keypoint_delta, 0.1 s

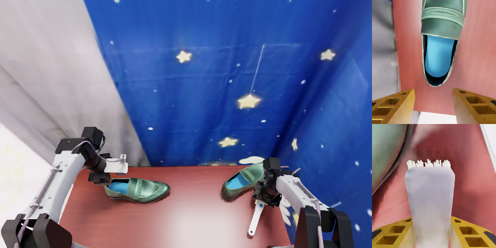R 308 857 282, 1 100 4, 87 1 -50, 31. L -326 711 336, 8 99 10, 9 9 -99, 40. Camera 900, -2 77 64, 100 3 0

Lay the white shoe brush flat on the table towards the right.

R502522497524500471471499502 L500500500500501496500500505
